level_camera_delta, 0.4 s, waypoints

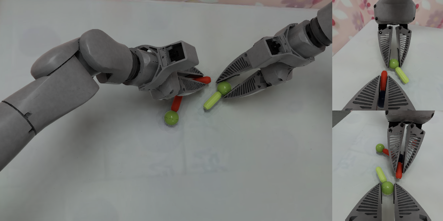R 216 766 253, -49 86 -17, -33 0 94, 33. L 149 762 267, 67 73 16, 23 0 -97, 16. Camera 799, 9 97 24, 100 -9 0

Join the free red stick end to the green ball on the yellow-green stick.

R500500500500500500467 L500500495500523501484
